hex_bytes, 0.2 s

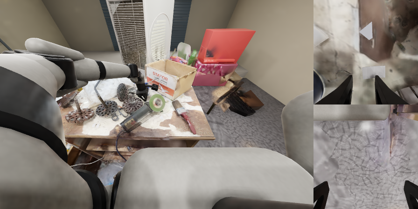R 320 668 58, 0 100 -1, -1 1 100, 89. L -84 433 476, 15 99 -4, -6 -3 -100, 26. Base. Camera 459, 0 72 70, 100 0 0

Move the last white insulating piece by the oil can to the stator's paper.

80080080080080080002882080E7F384C75268F8DC800800800
